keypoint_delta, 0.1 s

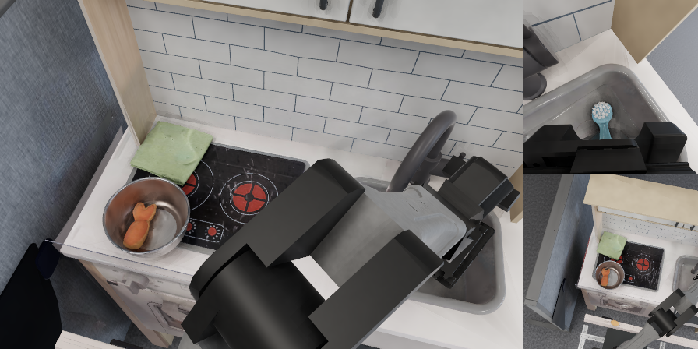R 258 631 248, 46 85 26, 67 -14 -72, 40. Camera 648, 0 83 55, 100 0 0

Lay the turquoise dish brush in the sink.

R498498502501498501496501508
